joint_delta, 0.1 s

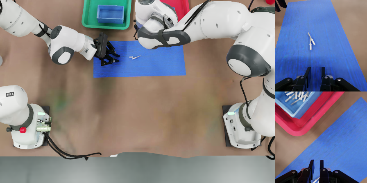R joints 49 28 2 -111 -1 138 92, 388 -48 87, -2 -1 -100, -66 -75 2, 15. L joints 16 51 -42 -144 46 196 40, 314 103 17, -7 -69 -72, -99 11 0, 24. Camera -158 -23 1257, 23 1 -97, 0 -100 -1

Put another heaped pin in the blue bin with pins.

R562484477462505530692501 L500500500500500500500501
